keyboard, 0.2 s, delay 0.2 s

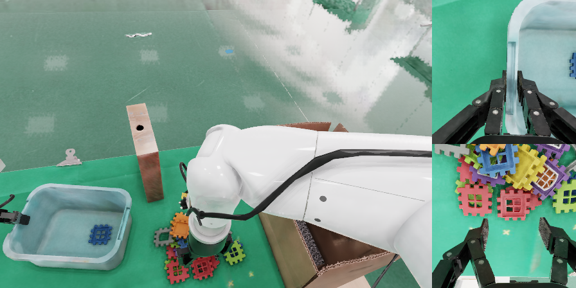R 32 665 183, 1 100 1, 96 -1 29, 64. L -408 637 255, 7 95 31, 100 -7 -3, 13. Camera 745, 8 77 64, 100 -10 0

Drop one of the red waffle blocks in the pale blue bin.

R> d2 f20 L> x10
